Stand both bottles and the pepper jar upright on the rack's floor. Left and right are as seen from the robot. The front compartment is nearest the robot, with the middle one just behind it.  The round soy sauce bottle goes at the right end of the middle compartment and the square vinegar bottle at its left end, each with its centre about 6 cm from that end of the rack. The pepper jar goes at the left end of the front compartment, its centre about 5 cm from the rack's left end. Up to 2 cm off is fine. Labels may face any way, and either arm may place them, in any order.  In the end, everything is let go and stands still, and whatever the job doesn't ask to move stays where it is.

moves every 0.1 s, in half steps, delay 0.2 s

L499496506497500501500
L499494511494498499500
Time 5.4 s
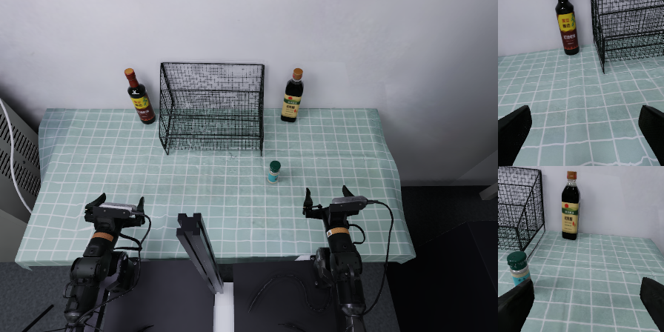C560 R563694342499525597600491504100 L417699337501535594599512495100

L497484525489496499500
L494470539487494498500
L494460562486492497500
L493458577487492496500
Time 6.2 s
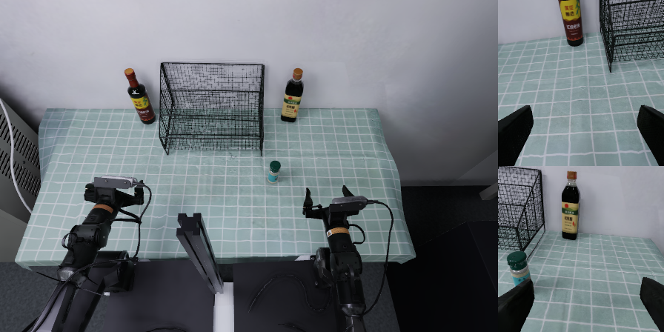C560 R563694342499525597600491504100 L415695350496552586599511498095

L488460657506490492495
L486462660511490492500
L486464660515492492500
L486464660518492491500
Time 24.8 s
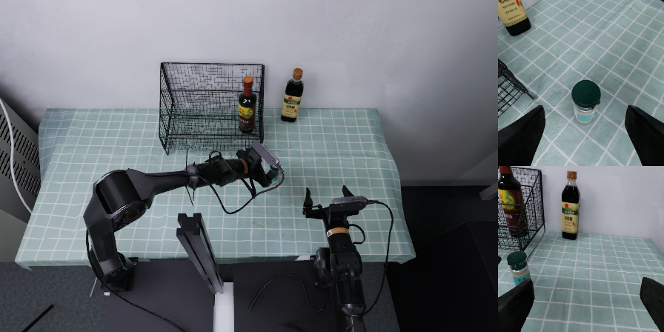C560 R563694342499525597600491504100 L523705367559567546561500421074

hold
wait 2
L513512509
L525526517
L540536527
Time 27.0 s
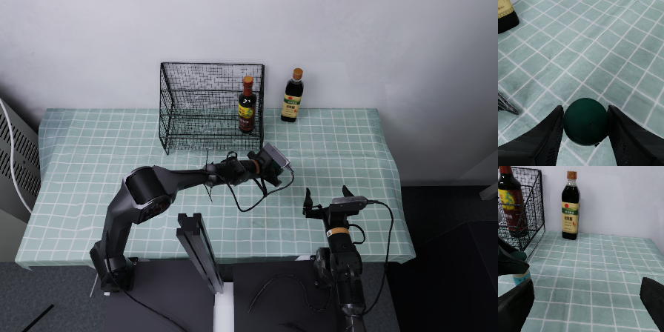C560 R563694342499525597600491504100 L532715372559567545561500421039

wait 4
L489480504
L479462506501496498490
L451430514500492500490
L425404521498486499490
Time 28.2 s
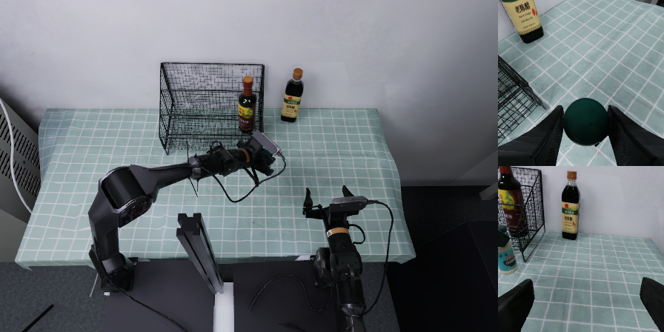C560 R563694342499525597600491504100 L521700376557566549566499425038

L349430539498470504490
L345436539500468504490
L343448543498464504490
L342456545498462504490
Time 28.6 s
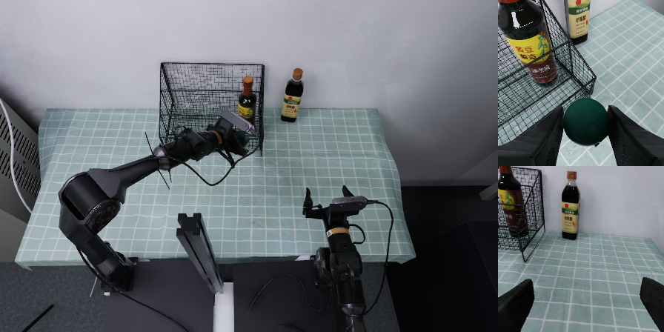C560 R563694342499525597600491504100 L499686383548566558578499437038

L340470553498460504490
L340480557498458504490
L349494557498460504490
L357502555496462503490
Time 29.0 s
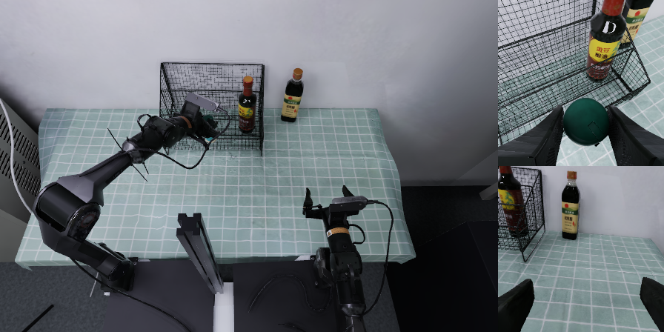C560 R563694342499525597600491504100 L474678392535566567589499455038

L380504546498468504490
L399506537499474502490
L430506526499482502490
L451504518499488502490
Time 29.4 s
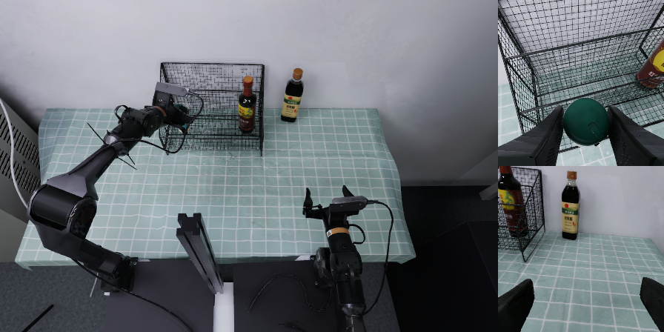C560 R563694342499525597600491504100 L453678401520566572596499474038

L471500513499492502490
L485498508
L491498505
L490500502
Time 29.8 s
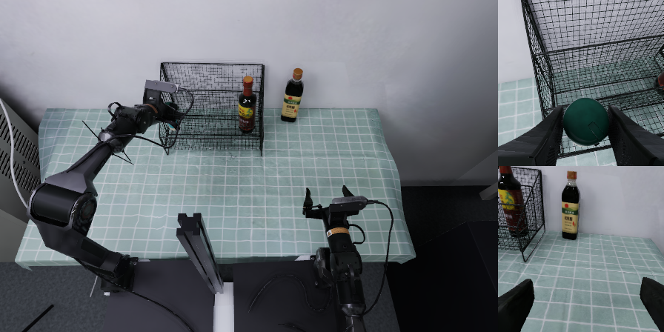C560 R563694342499525597600491504100 L446679403516567573598499480038

L490500502
L491500500
L493500501
L496502500
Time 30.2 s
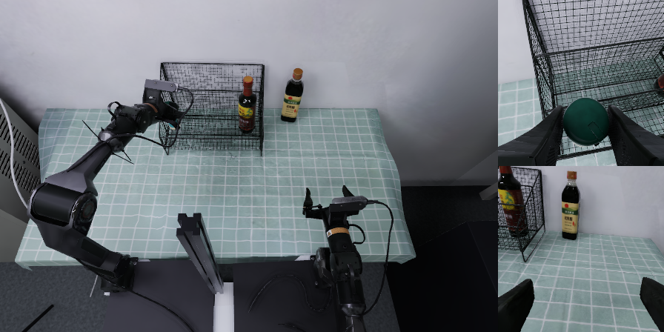C560 R563694342499525597600491504100 L446678404515567573598499480038

hold
hold
hold
hold
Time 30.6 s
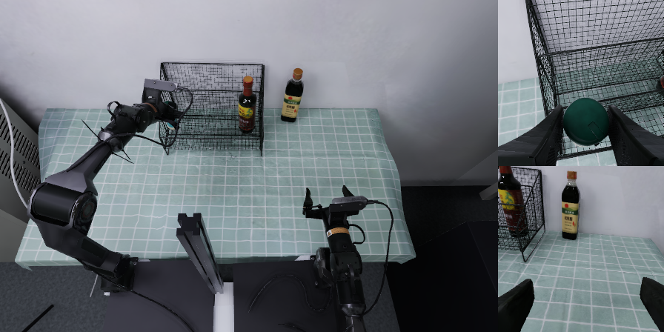C560 R563694342499525597600491504100 L445678404514567573598500481038

L498522504
L498542508
L499570506
L500590504
L501596503
L501594503
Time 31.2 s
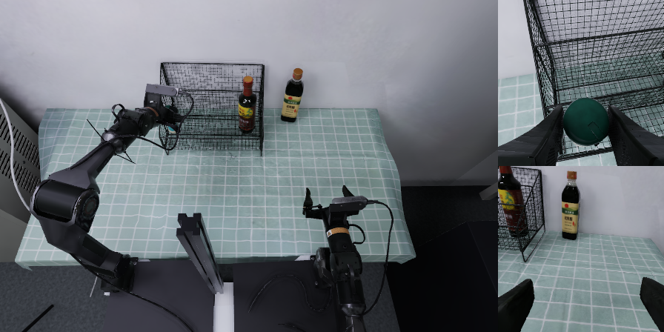C560 R563694342499525597600491504100 L445686404514568572598500481038

L503574504
L504554502
L505534503
L505524503
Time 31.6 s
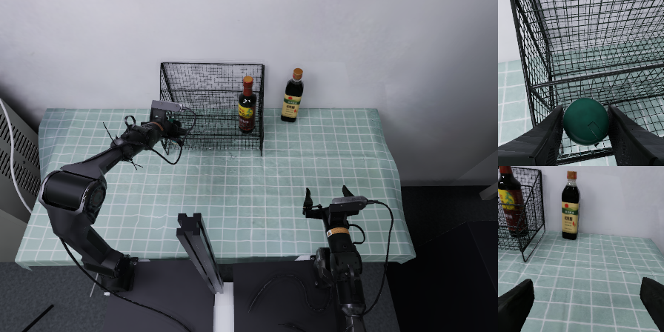C560 R563694342499525597600491504100 L444701404513569571598500482038

L504512502
L504506500
L505502498
L505502498
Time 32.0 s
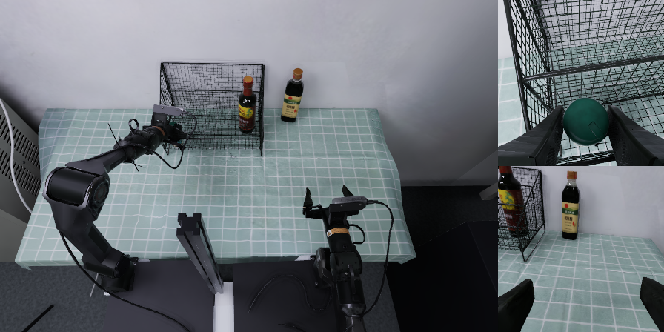C560 R563694342499525597600491504100 L444705405513568572598500482038

L504502497
L504502497
hold
hold
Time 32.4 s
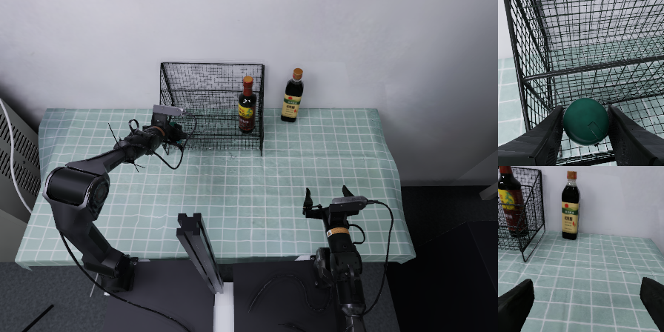C560 R563694342499525597600491504100 L444705405514568573598500482038

hold
hold
L500500500498500499515
L500500500498500499515
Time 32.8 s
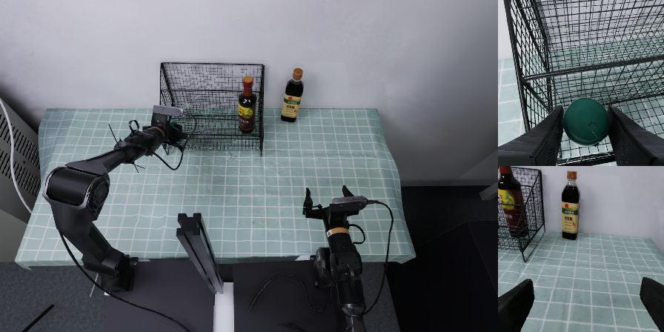C560 R563694342499525597600491504100 L444705405514567573598500482038

L500500500498500499513
hold
hold
hold
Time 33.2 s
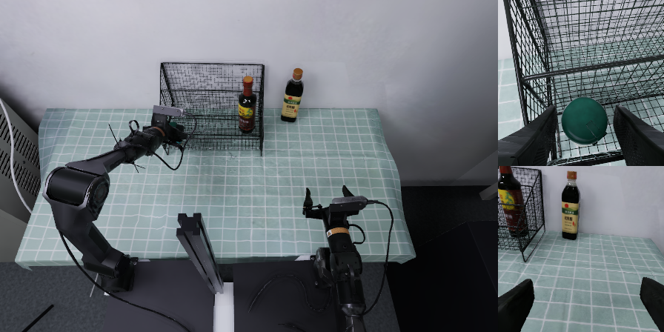C560 R563694342499525597600491504100 L444705405514567573598500482052

hold
hold
hold
hold
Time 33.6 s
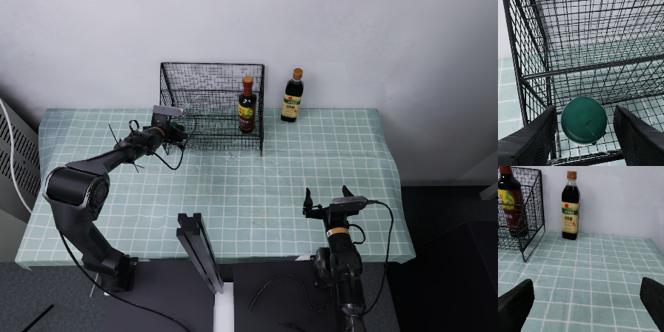C560 R563694342499525597600491504100 L444705405514567573598499482052

hold
hold
R499498506498500499500 L498486486
R499494511494500499500 L494472471
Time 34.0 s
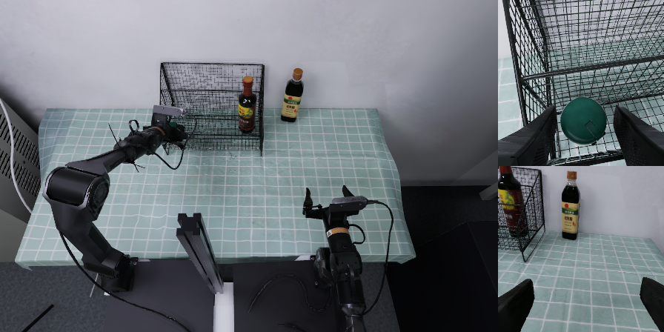C560 R563694342499525597600491504100 L444705405514567573598499482052

R497488528490498497500 L487444440
R497476543488498496500 L479424416
R495466564491496496500 L461426389504498502500
R492462579494496495500 L446436373508496502500
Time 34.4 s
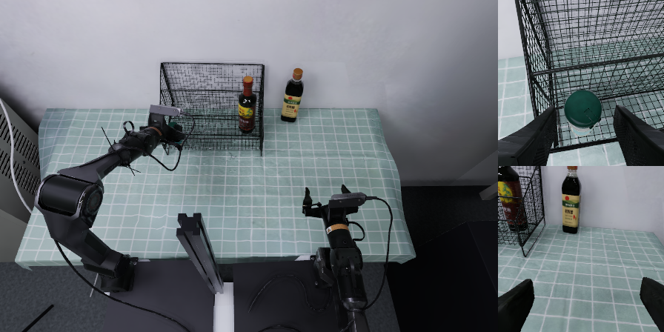C560 R562695344498532595600492504100 L443699399514567573598499482052

R493462597498494495494 L434454363513494502500
R491462609500492496494 L423466362519490503500
R487460627505490498494 L423472366526488502500
R483460639509488500500 L425474372530486502500
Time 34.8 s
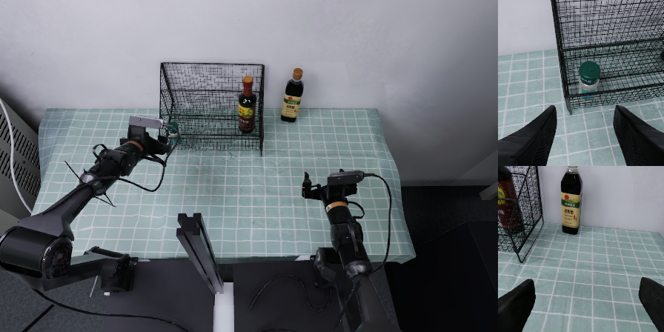C560 R562691357498539592599491506096 L435687379513563577599500484052

R481462651518484504495 L430476383537484502500
R481462656522482506500 L435478392541484502500
R481462660528480511495 L443482407542484505500
R480462659531476515500 L450482420542484505500
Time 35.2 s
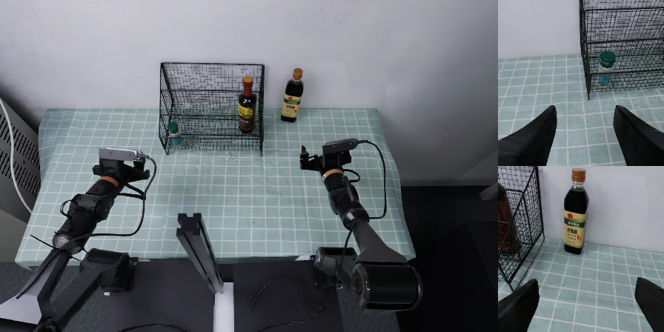C560 R559687379492537593599491512090 L424682358507547588600501492052

R480462659538474519500 L461486439535486506500
R479462657541470520500 L467490453530486506500
R480464644543468521495 L477496469520490505500
R483464634545468522495 L484500479513492504500
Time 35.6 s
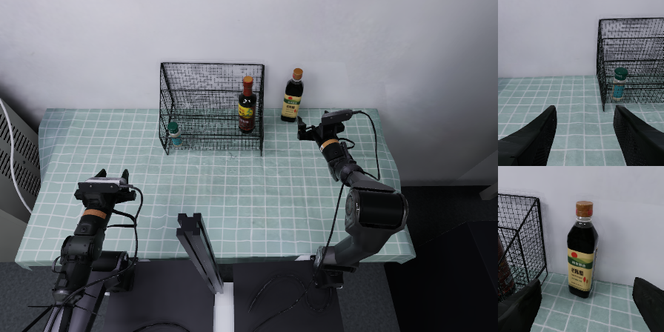C560 R557683406478521595597496523086 L416677345498525597600503501052

R485468604539472519500 L490504488506496505500
R488474579534476517500 L494506495
R493480550526484511500 L496508498
R496484531519488507500 L498508499
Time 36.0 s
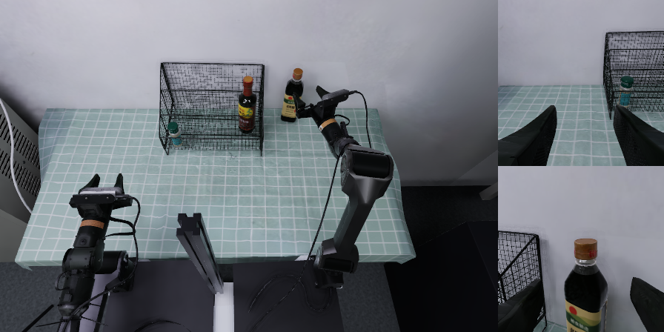C560 R554680428462497593593501538081 L414676342494517598600504505052

R497488514510492503500 L498508499
R500490504506496501500 L498508499
R502492501 L498506499
R502494501
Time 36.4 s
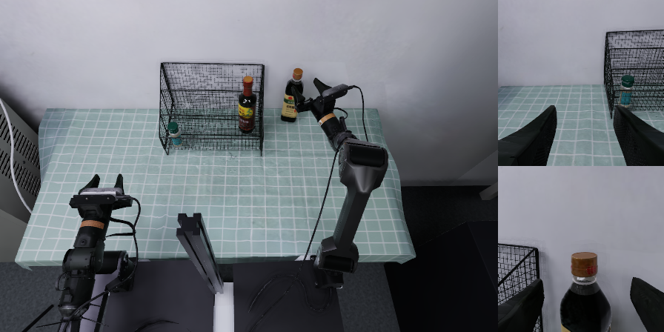C560 R553679433457488590590501543081 L414677342494517598600505505052

R502494501
R504494502
R502496501
hold
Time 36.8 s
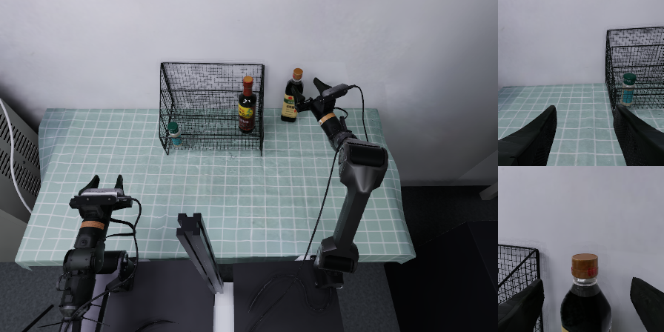C560 R553678433457487589590501543081 L414677342493517598600507506052

hold
hold
hold
R491496518500500500495
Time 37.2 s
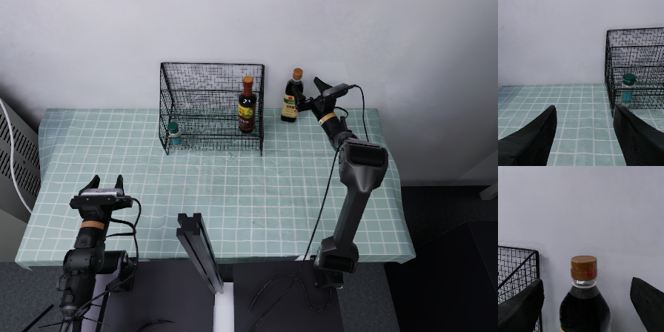C560 R553678433457486589590501544081 L414677342493517598600506506052

R483492534500500500495
R473490551499498502494
R466492561
R472498553
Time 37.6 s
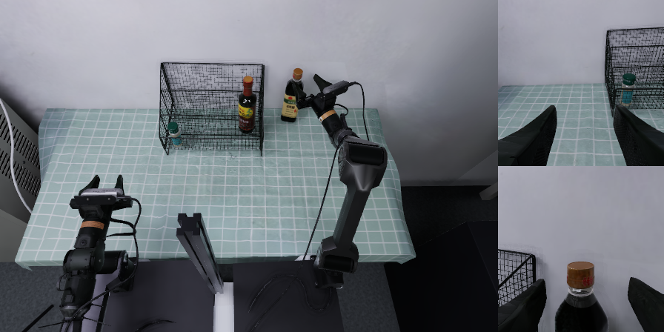C560 R553676436457485589590499544076 L414677342493517598600506506052

R480502541493502501500
R489506523495502502500
R496506513495504502500
R499506506
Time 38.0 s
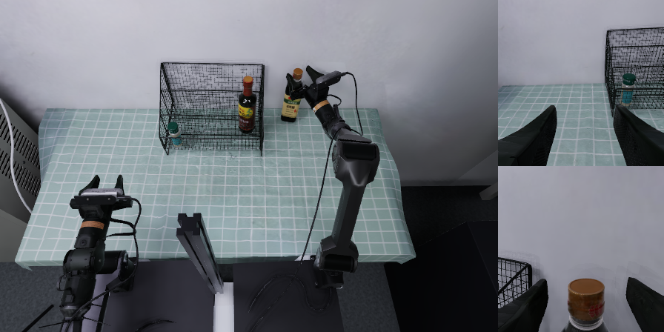C560 R548675444455485588589499546073 L414677342493517598600506506052

R500506504
R500504504
R498504504
R499504502497502501460
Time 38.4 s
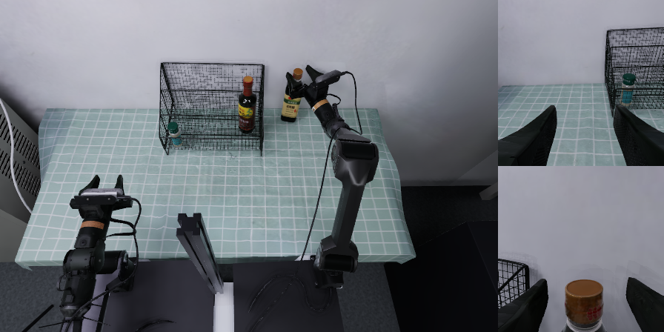C560 R548675445456485588589500545073 L414677342493517598600506506052

R499502502498500499460
R498500499500500500460
R500500500500500500461
R498500499500500500469
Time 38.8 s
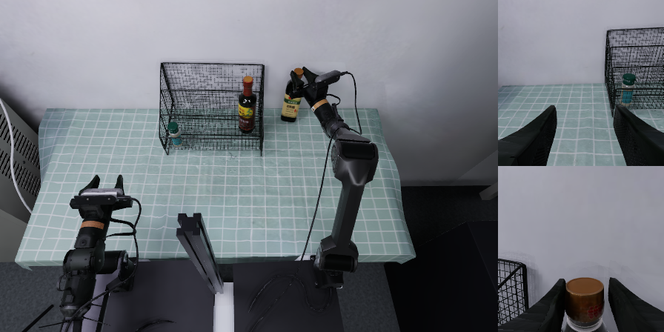C560 R548676445457486589590501544036 L414677342493517598600506506052

R500500500500500500469
R500500500500500500469
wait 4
R496462489504502502490
R493426479510502503490
R488392456510506503490
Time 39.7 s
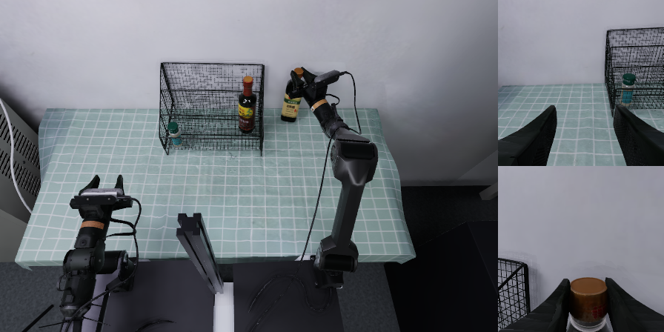C560 R547676445456486589590501544032 L414677342493517598600506506052

R480358437512508504490
R468322415516510503490
R461294403522508504490
R455284391527506504490
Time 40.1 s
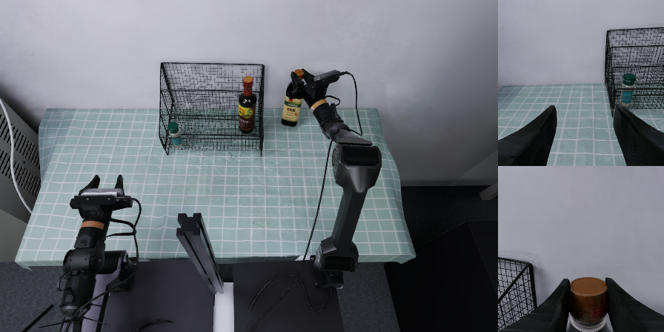C560 R546672440462495592592503539032 L414677342493517598600506506052

R452292385527504504490
R440310381523500503490
R428328380521496503490
R408346383520488505490
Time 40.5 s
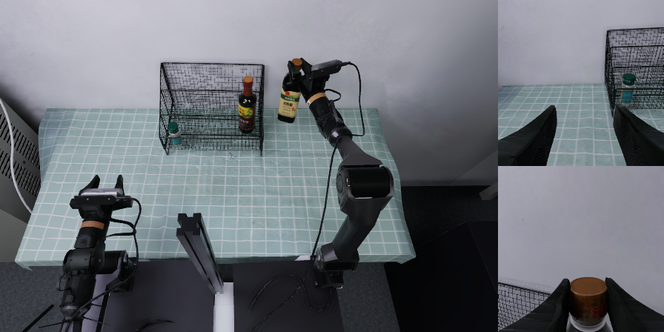C560 R539649426466493594594502534032 L414677342493517598600506506052

R391360386520482505490
R371378403519474507490
R361390416521468508490
R351398436522466511490
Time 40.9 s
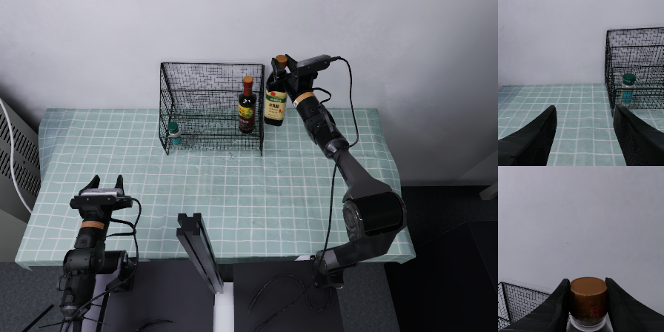C560 R523635410461495592592502539032 L414677342493517598600506506052

R347402449523466511490
R342412467525468512490
R342426476522470513490
R344432486521474512490
